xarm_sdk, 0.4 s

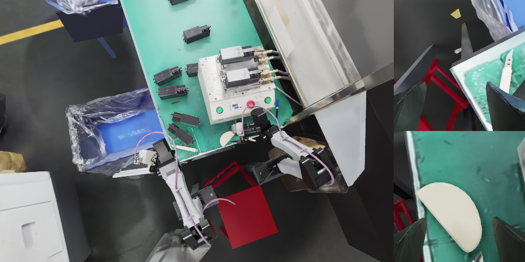R 246 -75 54, 24 84 -49, 96 -27 1, 67. L 247 286 125, 24 39 -89, 85 -52 1, 61. Camera 172 147 1117, 15 -6 -99, -39 -92 0
right.set_servo_cartesian([245.6, -75.2, 54.1, 178.3, -60.7, 76.0])
right.set_gripper_position(652)
left.set_servo_cartesian([247.3, 286.0, 125.5, 179.5, -27.1, 58.6])
left.set_gripper_position(600)

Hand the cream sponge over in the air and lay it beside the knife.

right.set_servo_cartesian([244.0, -76.9, 33.4, 178.4, -60.6, 75.9])
right.set_gripper_position(651)
left.set_servo_cartesian([247.3, 285.9, 125.5, 179.5, -27.1, 58.6])
left.set_gripper_position(601)
